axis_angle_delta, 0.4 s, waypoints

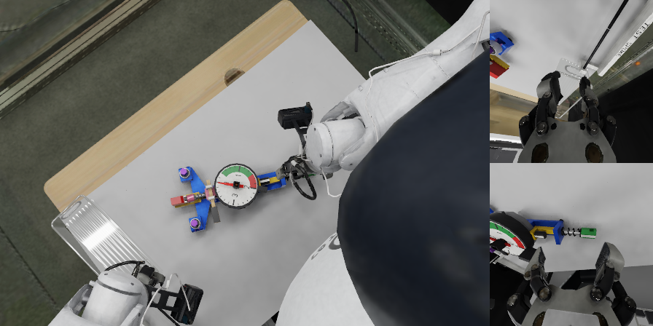R 240 -117 81, 9 16 -98, -45 -87 -18, 100. L 253 297 99, 1 -4 -100, -54 84 -4, 34. Camera 189 84 1082, 14 -12 -98, -63 -78 0

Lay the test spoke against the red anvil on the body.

right position: 0.0 0.0 0.0; rotation: -0.38 -0.41 0.83 0.1; gripper: 10.0
left position: -3.2 3.9 0.0; rotation: 0.12 0.02 -0.99 10.6; gripper: 3.5
